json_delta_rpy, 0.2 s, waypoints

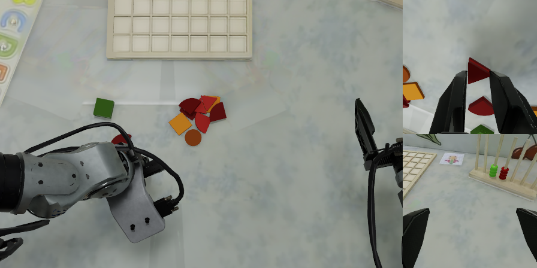R 275 -232 110, 93 19 -32, 20 -98 -1, 82. L 182 102 18, 4 -11 -99, -44 89 -11, 20. Camera 151 5 686, 13 1 -99, 3 -100 0

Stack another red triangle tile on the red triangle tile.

{"right": {"position": {"x": -0.4, "y": -0.6, "z": -0.5}, "rotation": {"roll": -0.1, "pitch": 0.1, "yaw": 0.1}}, "left": {"position": {"x": 0.0, "y": -0.1, "z": 0.8}, "rotation": {"roll": 0.1, "pitch": 0.0, "yaw": 0.7}, "grip": 0.40}}
